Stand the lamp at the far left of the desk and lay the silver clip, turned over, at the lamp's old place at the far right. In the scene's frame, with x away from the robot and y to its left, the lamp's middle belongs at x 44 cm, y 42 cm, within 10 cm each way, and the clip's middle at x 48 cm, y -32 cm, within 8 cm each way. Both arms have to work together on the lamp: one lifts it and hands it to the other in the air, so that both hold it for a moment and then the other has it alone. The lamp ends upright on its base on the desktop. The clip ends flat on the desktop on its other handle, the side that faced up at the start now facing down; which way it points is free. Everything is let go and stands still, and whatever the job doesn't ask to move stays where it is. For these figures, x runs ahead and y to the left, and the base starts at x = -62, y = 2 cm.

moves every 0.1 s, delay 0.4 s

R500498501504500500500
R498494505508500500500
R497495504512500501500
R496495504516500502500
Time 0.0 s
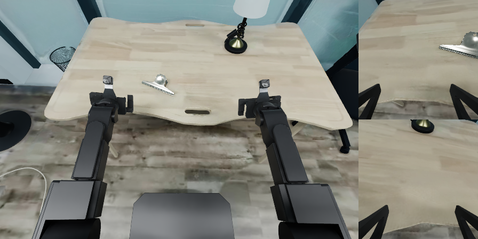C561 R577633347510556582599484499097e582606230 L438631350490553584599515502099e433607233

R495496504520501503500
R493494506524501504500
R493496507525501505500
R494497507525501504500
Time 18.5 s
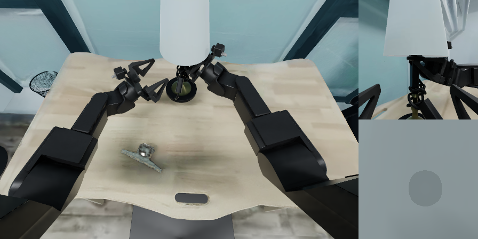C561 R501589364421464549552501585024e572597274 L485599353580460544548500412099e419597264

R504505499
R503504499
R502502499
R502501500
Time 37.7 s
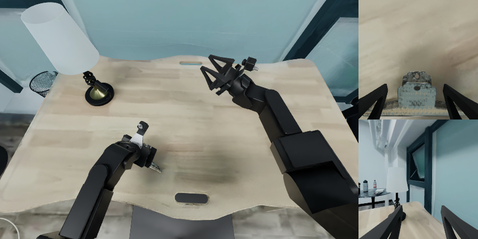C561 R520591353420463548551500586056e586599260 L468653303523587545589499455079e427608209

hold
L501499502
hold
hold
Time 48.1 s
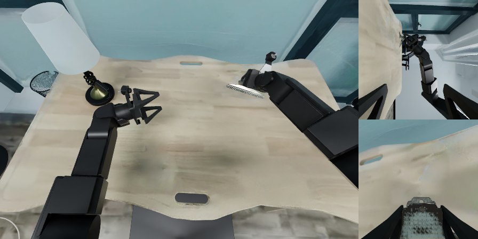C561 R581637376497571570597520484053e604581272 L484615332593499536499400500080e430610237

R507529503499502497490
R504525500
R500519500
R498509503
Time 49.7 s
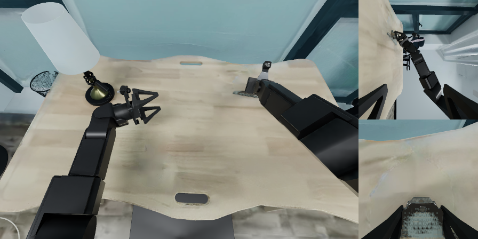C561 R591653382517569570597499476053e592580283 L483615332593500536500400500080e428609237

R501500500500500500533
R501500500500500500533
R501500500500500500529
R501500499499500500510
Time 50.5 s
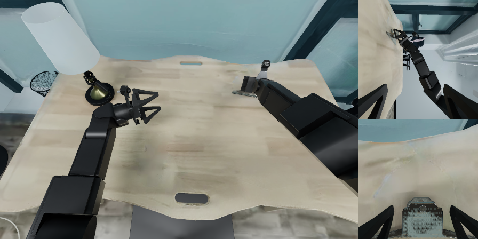C561 R591653383517569570597500477082e592580284 L483615332593500536500400500080e428609237

R499487491
R495473483
R499471471
R496465471502498500500
R492461476503497500500
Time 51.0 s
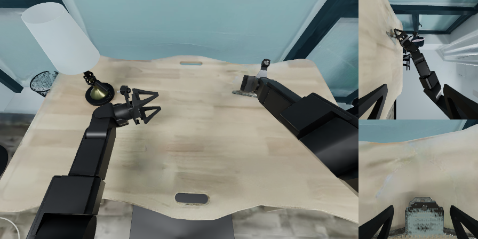C561 R588649383517569571597500476082e595580281 L483615332593500536500400500080e428609237

R490470483503497501500
R494480487
R500493491
R504499495
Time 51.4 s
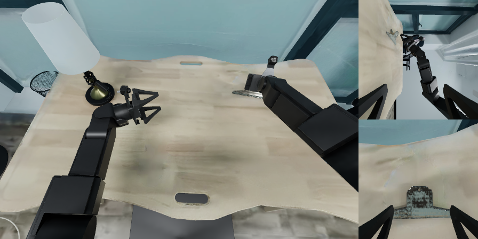C561 R588637372518570569597500476082e604581273 L483615332593500536500400500080e428609237

R507502496
R507502496
R507502496
R507502496
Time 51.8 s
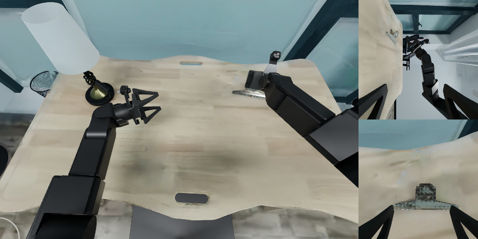C561 R585632370515568571598501478082e607581269 L483615332593500536500400500080e428609237

R506502497
R503501498
hold
hold
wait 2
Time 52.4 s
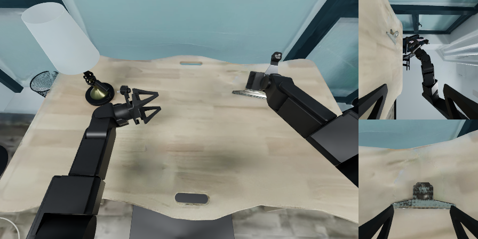C561 R586633369516568571597501477082e608581268 L483615332593500536500400500080e428609237

hold
hold
hold
hold
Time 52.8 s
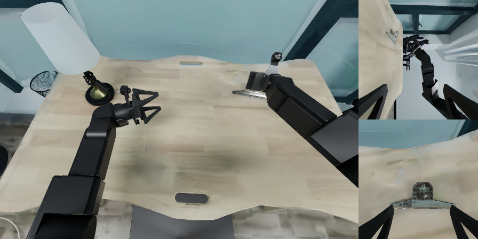C561 R586633369516569571597501477082e608581268 L483615332593500536500400500080e428609237

hold
hold
hold
hold
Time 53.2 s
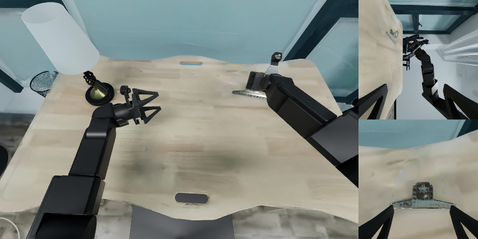C561 R586633369516569571597501477082e608581268 L483615332593500536500400500080e428609237

hold
hold
hold
hold
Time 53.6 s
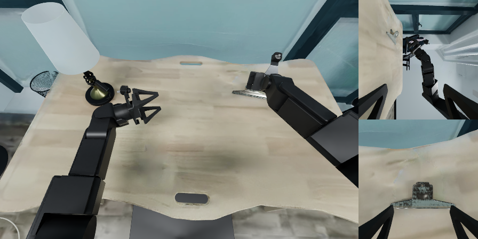C561 R586633369516569571597501477082e608581268 L483615332593500536500400500080e428609237

done
